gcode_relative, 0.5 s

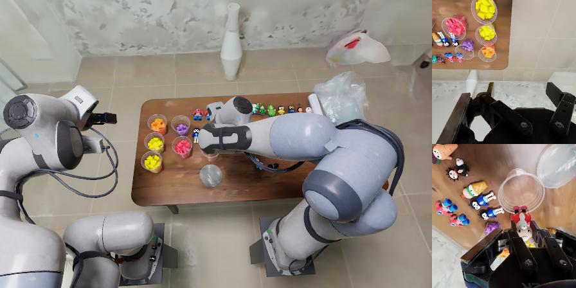R 391 8 154, 15 36 -92, -93 38 -1, 30. L 353 362 394, 50 -2 -87, 0 100 -2, 88. Camera -117 -1 1090, 46 -3 -89, -6 -100 0

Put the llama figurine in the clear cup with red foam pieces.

T1 G91 G1 X-3.9 Y-5.7 Z-41.5 A-0.3 B-0.2 C0.2 S0.3
